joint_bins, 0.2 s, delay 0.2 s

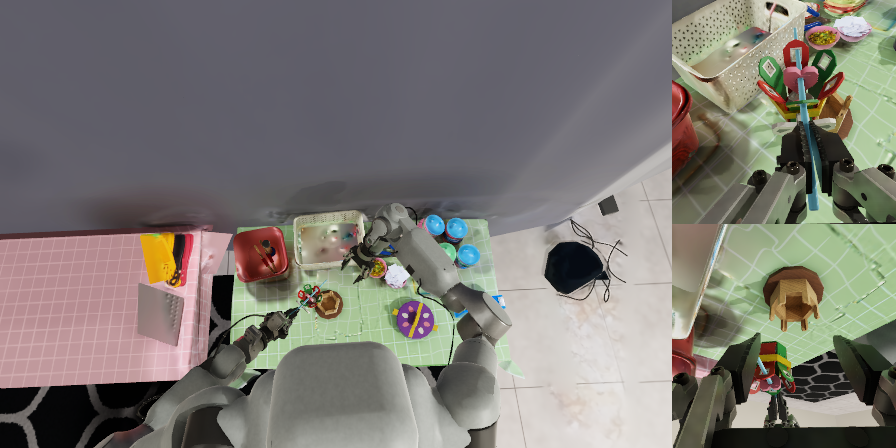R joints -28 65 -17 73 160 -8 87, 389 -43 170, -34 42 -84, -79 -62 1, 60. L joints 88 -38 2 -104 -22 -1 7, 288 131 150, 54 -57 -61, -72 -69 0, 4. Camera 69 -4 1486, 36 0 -93, -4 -100 -1

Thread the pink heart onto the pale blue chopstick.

128 128 128 128 128 128 128 152 138 136 121 130 120 119 125 0
